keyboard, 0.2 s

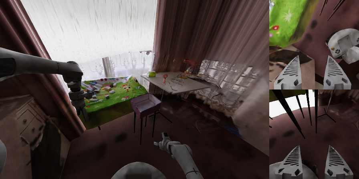R 252 855 390, 0 87 50, 100 1 0, 119. L -425 493 413, -9 99 -13, 84 0 -54, 119. Base. Camera 598, -1 50 87, 100 1 0

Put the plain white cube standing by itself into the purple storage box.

B 9 5 -0.6
